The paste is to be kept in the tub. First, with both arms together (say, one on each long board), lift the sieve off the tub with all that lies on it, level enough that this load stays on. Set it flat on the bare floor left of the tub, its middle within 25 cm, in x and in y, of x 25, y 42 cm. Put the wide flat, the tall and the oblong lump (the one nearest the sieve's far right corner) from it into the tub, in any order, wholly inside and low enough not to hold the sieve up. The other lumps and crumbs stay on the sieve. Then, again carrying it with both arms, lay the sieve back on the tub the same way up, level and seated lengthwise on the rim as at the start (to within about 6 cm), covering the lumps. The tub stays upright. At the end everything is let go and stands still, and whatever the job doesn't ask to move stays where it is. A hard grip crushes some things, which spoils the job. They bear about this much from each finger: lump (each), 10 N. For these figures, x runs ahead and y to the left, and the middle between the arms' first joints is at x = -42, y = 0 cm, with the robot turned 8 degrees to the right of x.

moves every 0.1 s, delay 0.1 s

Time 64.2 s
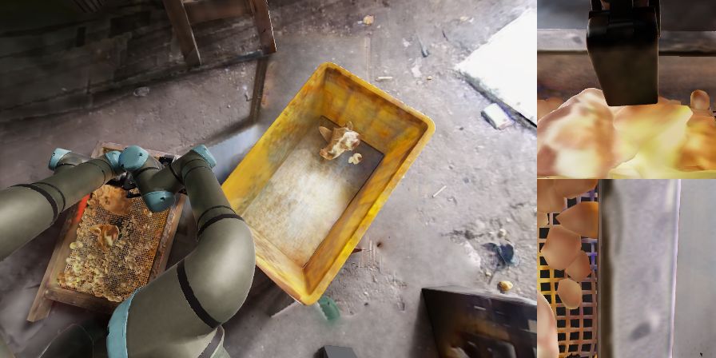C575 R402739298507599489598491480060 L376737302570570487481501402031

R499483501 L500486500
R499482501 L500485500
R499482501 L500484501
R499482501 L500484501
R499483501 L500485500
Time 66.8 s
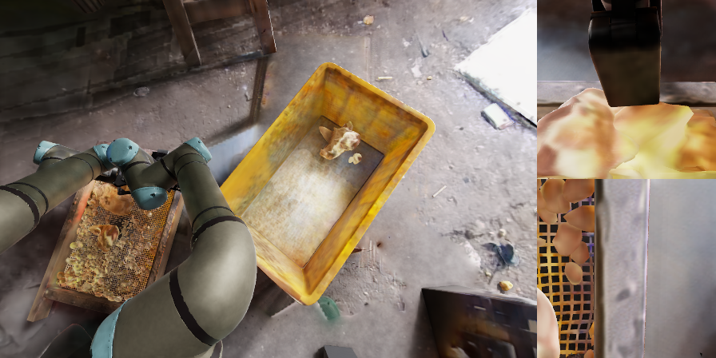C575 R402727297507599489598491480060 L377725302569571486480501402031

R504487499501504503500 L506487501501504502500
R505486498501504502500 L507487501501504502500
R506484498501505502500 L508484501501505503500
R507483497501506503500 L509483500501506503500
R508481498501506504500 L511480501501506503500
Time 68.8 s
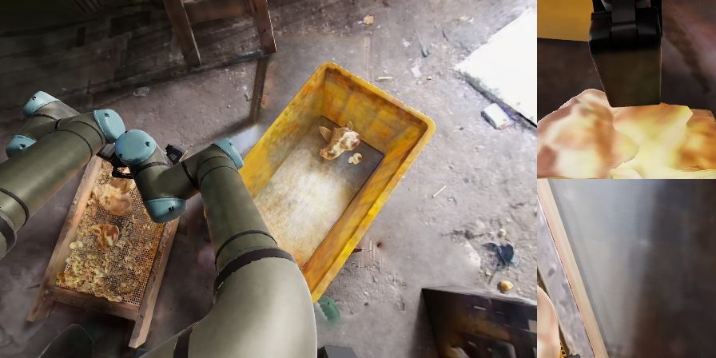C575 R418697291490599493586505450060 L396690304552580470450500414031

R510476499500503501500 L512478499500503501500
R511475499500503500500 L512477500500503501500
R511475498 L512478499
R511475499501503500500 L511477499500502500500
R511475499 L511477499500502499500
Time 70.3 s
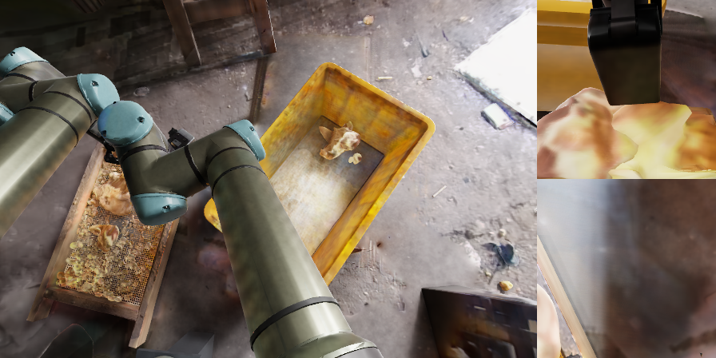C575 R432667288491599493581503441060 L412661303550579463441499419031

R512474500 L512477500
R513476499500502500500 L513477500500503499500
R513477499500502500500 L513477499
R514477498500503499500 L514478499500502500500
R514478498501503500500 L515479499500502500500
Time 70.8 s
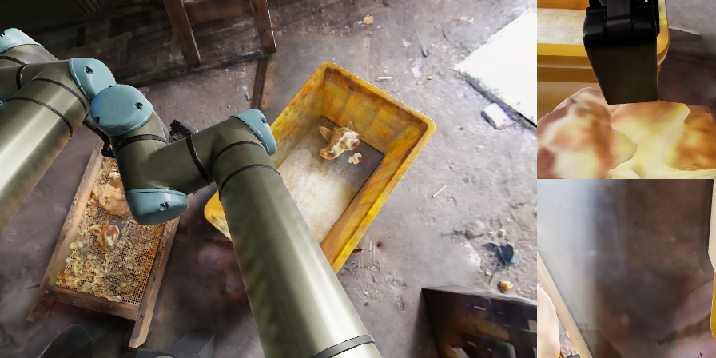C575 R438656288491599492579503439060 L417651303549578462439500421031

R515479498501503500500 L517480499500503500500
R516480498501503500500 L518480499500504500500
R517482497501504500500 L519481499501504500500
R519483497501504500500 L520483499501504500500
R517486497501504501500 L518486499501504500500
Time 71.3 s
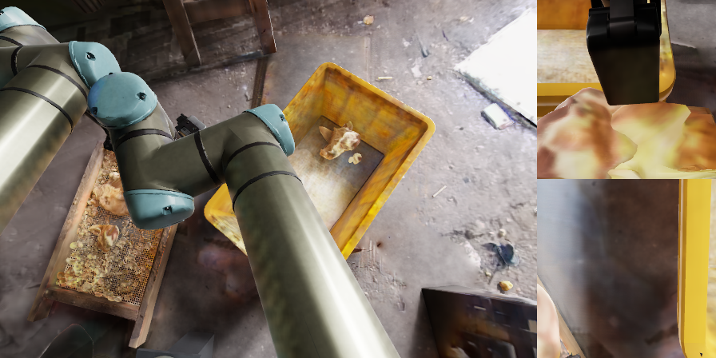C575 R446648286491599494576503435060 L426642303547579460434500425031

R515489497501503501500 L516489499500503500500
R510492498501503501500 L511492499501502500500
R511493498501503500500 L512493499501502501500
R511494498501503500500 L513493499501503501500
R514494497502503501500 L515494498501504501500
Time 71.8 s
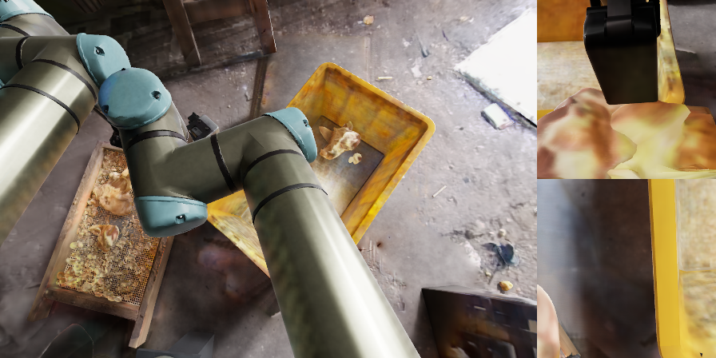C575 R451644285490599495573504431060 L433639302545579458431500427031

R513494498502503501500 L514493499501504500500
R514495498502504501500 L515494499501504500500
R514496498501504501500 L515496499501503501500
R515497498502504501500 L516497499502503501500
R514497498502504501500 L516497499502503501500
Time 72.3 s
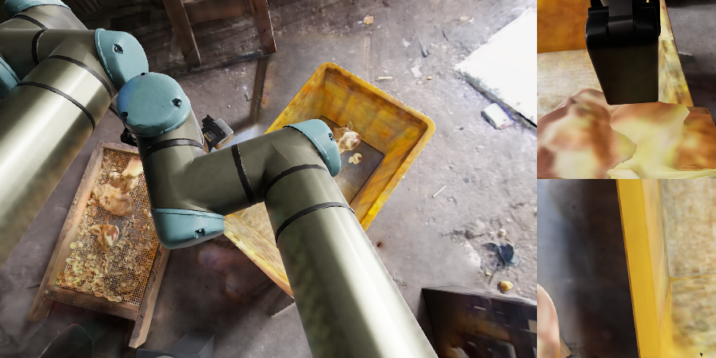C575 R457643284489599497569506428060 L439637302542580457428501431031

R512498498502504500500 L514497499501504501500
R512499498501504501500 L514498498501504501500
R513500498502503501500 L514499498501504501500
R514500498502504501500 L516500498502504501500
R514500498502504501500 L516500499502504501500
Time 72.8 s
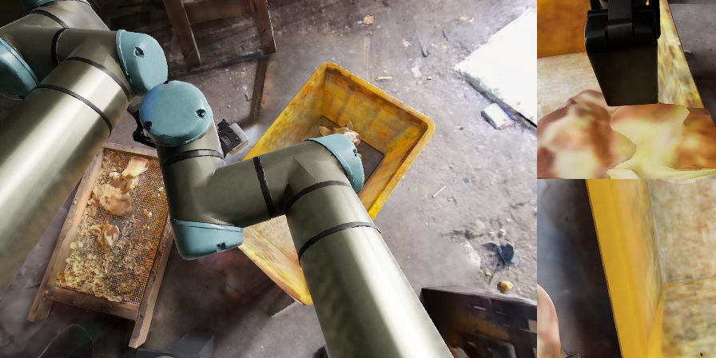C575 R463643283487599501564509424060 L446636302538582456423501436031

R514500498502504501500 L516500499502504501500
R513500498502503501500 L515500498501503501500
R512501498502504501500 L514502498501503501500
R513503498502504501500 L514502498502504501500
R513504498502504501500 L515503498502504501500
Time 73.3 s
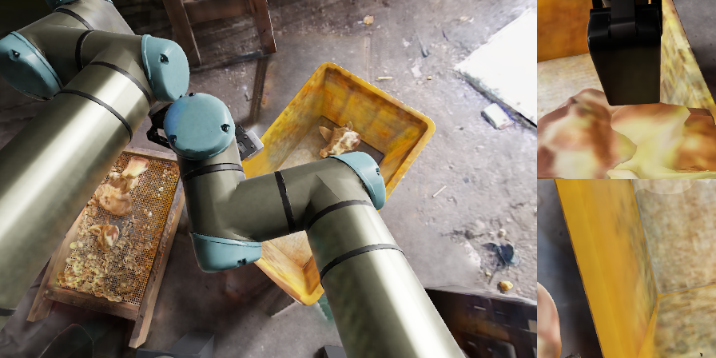C575 R469645282486599503559511420060 L453637301534583456420502440031

R513504498502504501500 L515503498502504501500
R513503498502504501500 L516503498501504501500
R513503498502504502500 L516503498501504501500
R513503498502504501500 L516504498501504501500
R513503498502504501500 L515504499502504501500
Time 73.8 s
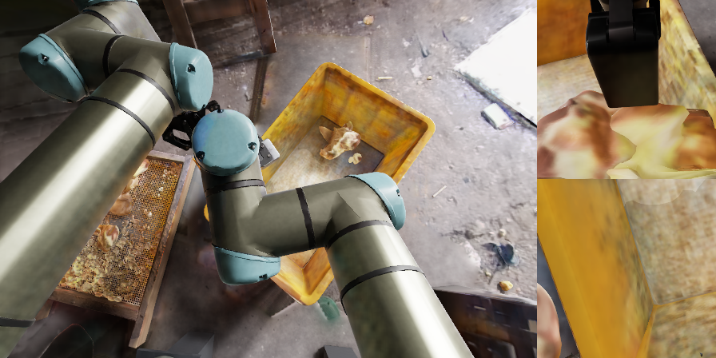C575 R474647281484599506554514417060 L461638301530585457416502445031

R513504498503504501500 L514505498502504501500
R513504498503504501500 L515505498502504502500
R513505498502504501500 L515505498501504502500
R513504498502504501500 L515504498501504501500
R513504499502504501500 L515505499501504501500
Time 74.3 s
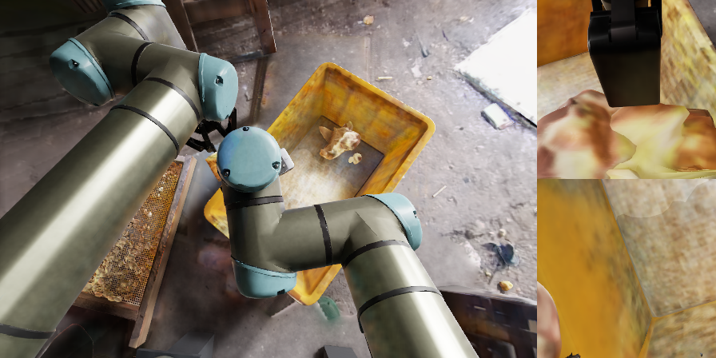C575 R479649280484598510550517415060 L467640300526586457413501450031

R513504499502504501500 L515505499502504501500
R513504498502504501500 L515506498502504501500
R512504498502504502500 L515505498502504501500
R512505498502504501500 L515505498501504501500
R512506499502504501500 L515506499501504501500
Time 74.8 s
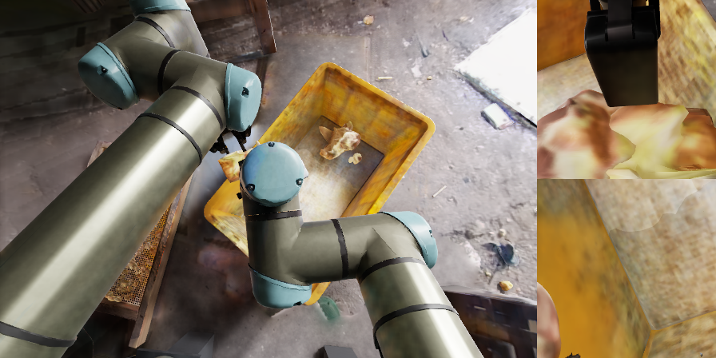C575 R485652279483598513544519412060 L474642300522588458410502456031

R512506499502504501500 L515507499501504501500
R512505499502505501500 L515507499501504501500
R511505498502504501500 L514507498501504501500
R512505499502504501500 L514507498501504501500
R511506499502504501500 L514507499501504501500
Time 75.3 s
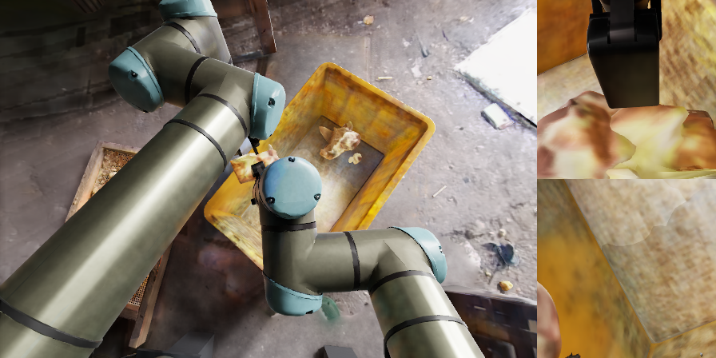C575 R490656278482597516538522410060 L481645300519589458408501461031

R511507499502504501500 L513509499501504501500
R510507499502504501500 L513510499501504501500
R510508498501504501500 L513510498501504501500
R510509498501505500500 L512511498500504501500
R510510498501505500500 L513511498500505501500
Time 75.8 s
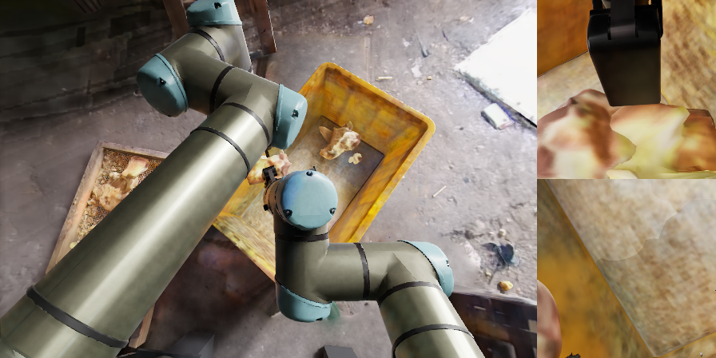C575 R495659277482596519532524408060 L487648299515590459406501467031

R511509499501504500500 L513511499500505501500
R507506500 L509507499500503501500
R506506500500503501500 L507508499500502500500
R506508499500504501500 L508509499500503500500
R508511498500505501500 L511513499500504500500
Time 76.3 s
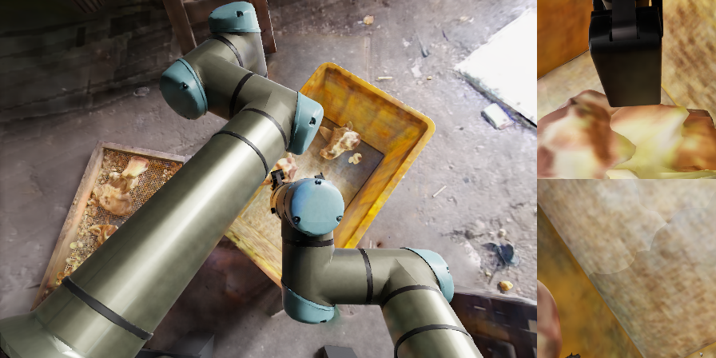C575 R498664277482596520526524406060 L492653299512590458404500473031

R508512499501504500500 L511513499500505501500
R508512499501504500500 L511513499500504501500
R508512499500504500500 L511513499500505501500
R506507499 L507509499
R505507500500503500500 L506509500499503500500
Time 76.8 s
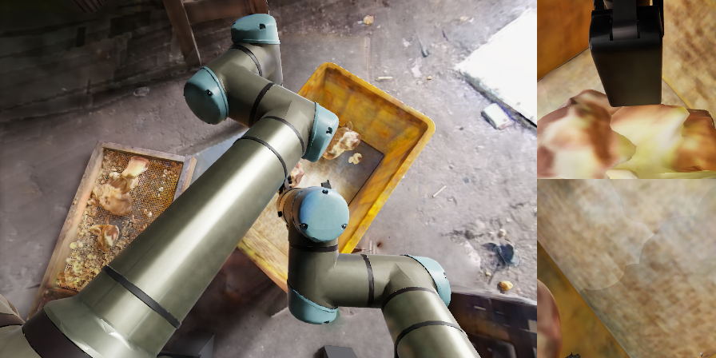C575 R501669276483596521521524405060 L496658298508590458402499479031

R505509499500503500500 L506511500499503500500
R506513499500504500500 L508515499499504500500
R506513499499504500500 L508515499499504500500
R505513499500504500500 L507515499499504500500
R505513499500504500500 L508515499499504501500
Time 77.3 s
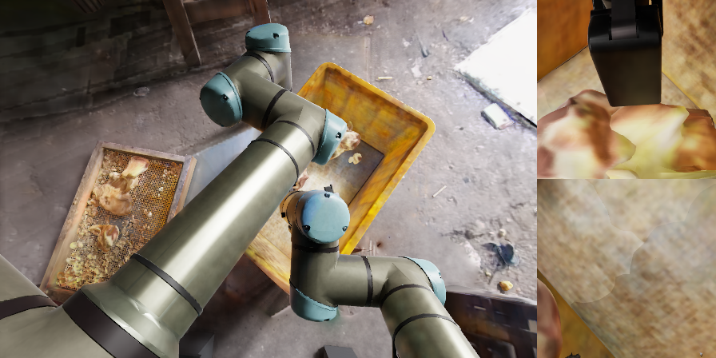C575 R503674275484596521516523404060 L499663298506590456401499484031

R505512499500504500500 L507513499499503501500
R505512500499504500500 L506514500499503501500
R504512499499504500500 L505515500499503500500
R504513499499503500500 L506516499499504500500
R504513499499503500500 L506516500498504500500
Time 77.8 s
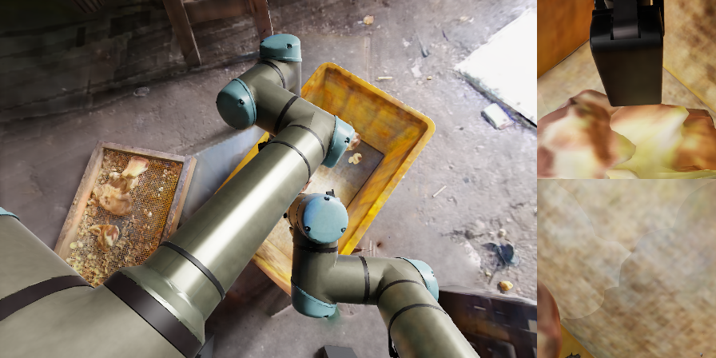C575 R505680275485597521510522403060 L502669298503589455401498489031

R503514500499504500500 L505516500498504500500
R503514499499504500500 L505516499498504500500
R503514499499504500500 L505516499499504500500
R504513499499503500500 L506516499499504500500
R503509500 L504511500
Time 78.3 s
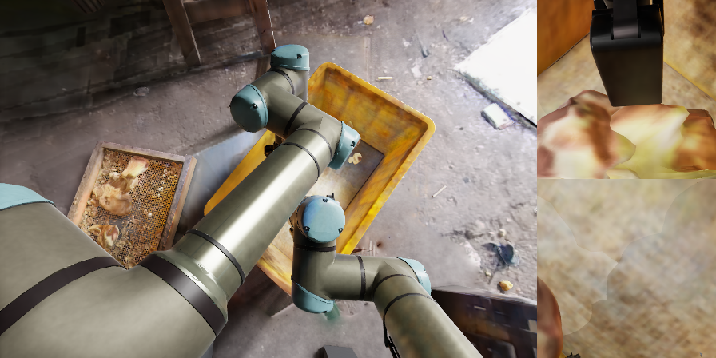C575 R506686274486597519505520402060 L505676298501588452400498495031

R503509500499503499500 L504511500499502500500
R503510500499503499500 L504512500499502500500
R503513500499504500500 L505516499498504500500
R503513500499503500500 L505516499498504500500
R503513500499504500500 L505517499498504500500
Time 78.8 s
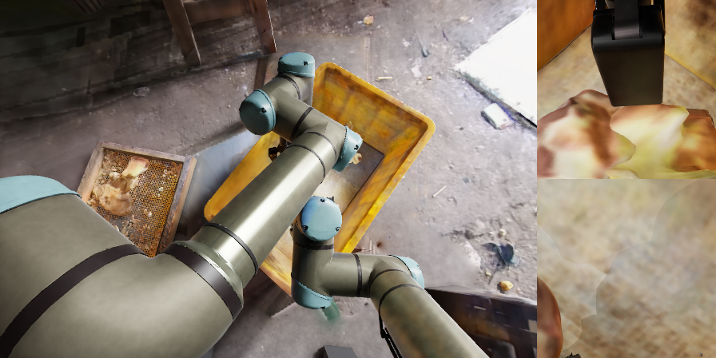C575 R507691274487598518500518402060 L507682298499587451400498500031

R503514500499504500500 L505517499499503501500
R503513501499504500500 L505516500499504500500
R504513500499503500500 L505516500499504500500
R503508501 L503511500
R503509501500503500500 L504511499499502501500
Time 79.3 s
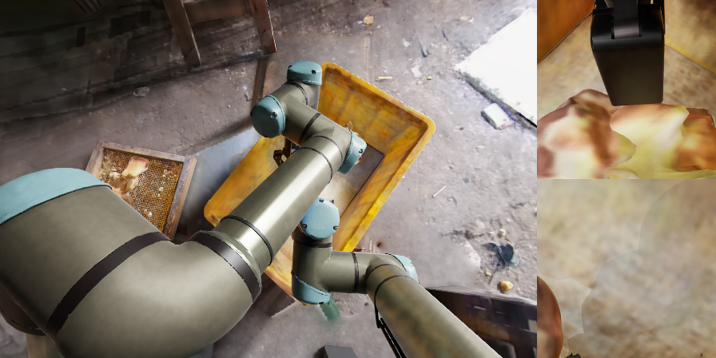C575 R508698274488598516495516401060 L509689297496586449400499505031

R503510500499503500500 L504512499499503501500
R503513500499504500500 L505516499498504500500
R503513501499503500500 L504516499498504500500
R503512501499504499500 L505515499498503500500
R504511501499503499500 L504514499
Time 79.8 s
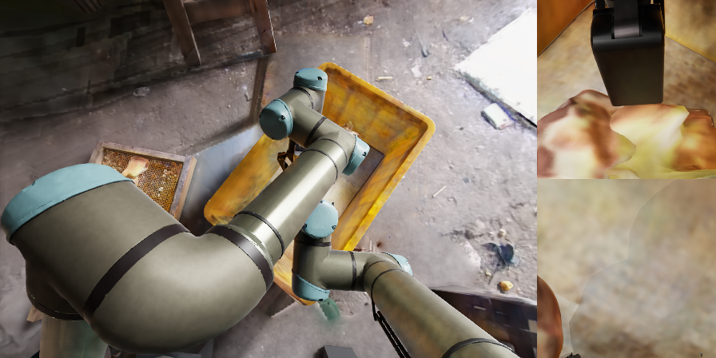C575 R509704273489598515490514401060 L512696297493585447401498511031

R503509501499503500500 L504513499499502500500
R503508501 L503512499499503500500
R502507502500503500500 L503510499499503500500
R502507502 L502509500
R502505502 L502507500499501500500
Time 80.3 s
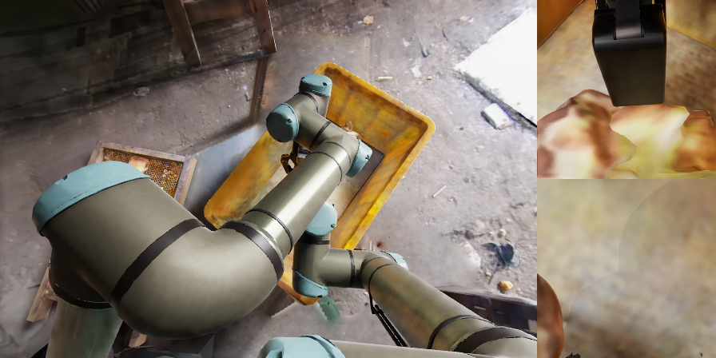C575 R509708273490599514486512402060 L513700297492584447401499514031

R502504501500501500500 L502507500499502500500
R503504501 L502506499
R502505501500502500500 L502507499
R502504502 L501506499500501500500
R502503502 L501506499
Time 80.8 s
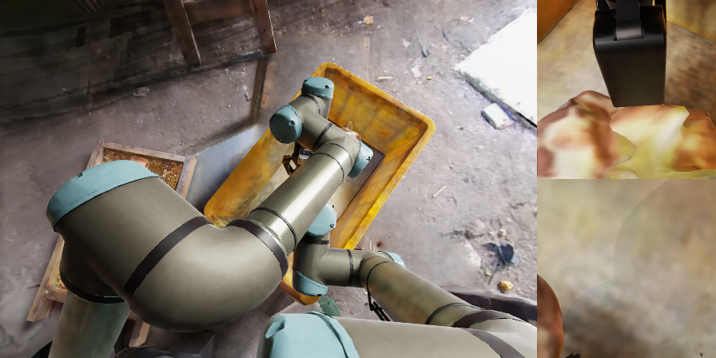C575 R510711273490599513484512402060 L514703297491584446401499515031

R502502502500501500500 L501505500499502500500
R502502502 L501506499
R502502502 L501505499
R502502501500501500500 L500505499
R502502502 L500504499
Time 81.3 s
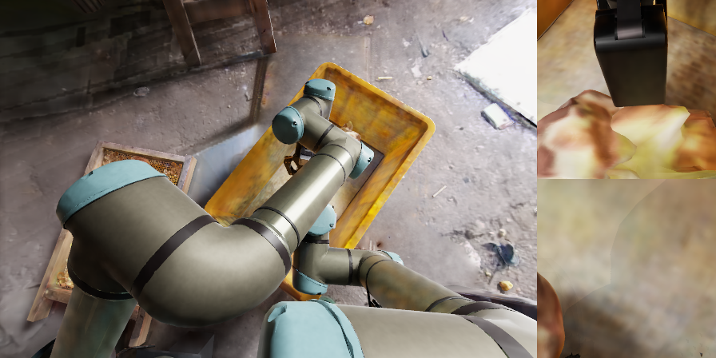C575 R510712273490599513483511402060 L515704297490584446401500517031

R501501502 L500504499500501501500
R502501502 L500504499
R502501502500501499500 L500504499
R502501502 L500504499
R502501502 L500504499499501500500
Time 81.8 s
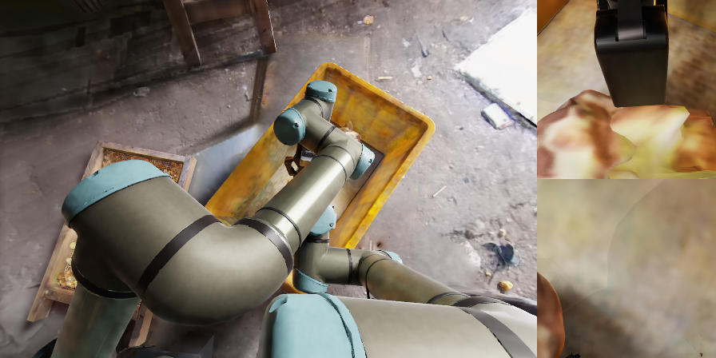C575 R510713273490599512482511402060 L515706296489584446402499518031

R502501502 L500504499
R502501502501501500500 L500504500
R502501502 L500504500
R502501502 L501504499
L500503499
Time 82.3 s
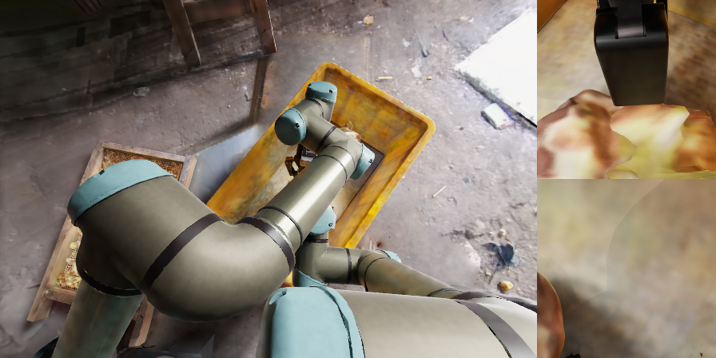C575 R510714273491599513482511402060 L516707297489583446402499519031

hold
R501499501
R501499501
R501499501
R501499501
R501499501
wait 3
R501499501
R501499501
R500497498 L500499503
R499495494 L501497506
R499484493 L501486508
R499474494 L500476507
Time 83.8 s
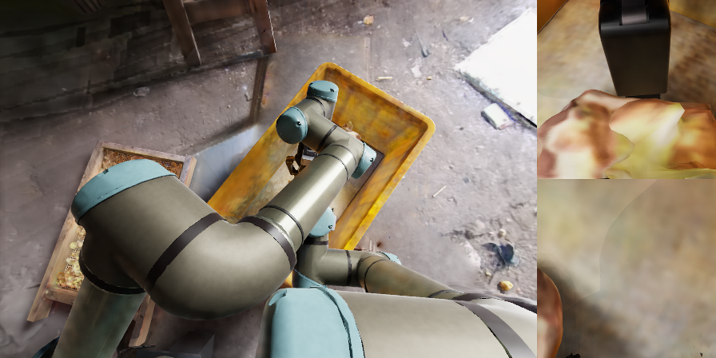C575 R510713272491599513481511402060 L516706297489583445402499519031

R500460497500497500500 L500458506
R500454497500494500500 L502446507
R500446498501487499500 L502431509502499500500
R500444497502483499500 L502424509503498500500
R500442498503479498500 L501418510504496500500
